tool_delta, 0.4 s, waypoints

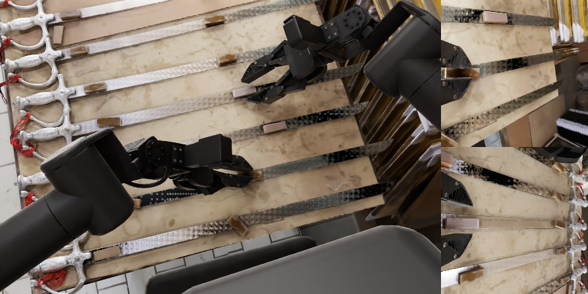R 61 774 325, -72 67 -19, -25 1 97, 39. L 48 778 143, 72 69 2, 3 0 -100, 15. Camera 802, 0 97 25, 100 0 0

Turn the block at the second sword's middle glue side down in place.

R512490479489506480501 L513499481490508478485
